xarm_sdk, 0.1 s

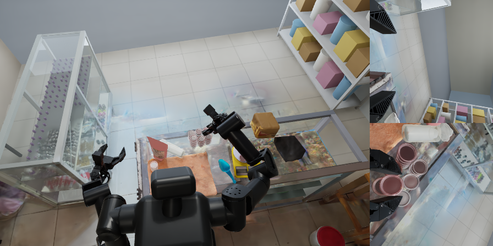R 544 -205 140, 35 36 -87, 72 -70 0, 43. L 480 337 138, 93 -26 -27, -27 -96 0, 103. Camera -176 -46 1328, 55 -2 -84, -6 -100 -1
right.set_servo_cartesian([544.4, -204.9, 139.9, 179.9, -29.9, 45.7])
right.set_gripper_position(359)
left.set_servo_cartesian([480.4, 336.9, 138.5, -179.5, -74.1, -16.0])
left.set_gripper_position(850)

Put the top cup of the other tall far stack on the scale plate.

right.set_servo_cartesian([513.3, -253.2, 134.5, 179.8, -29.9, 42.9])
right.set_gripper_position(324)
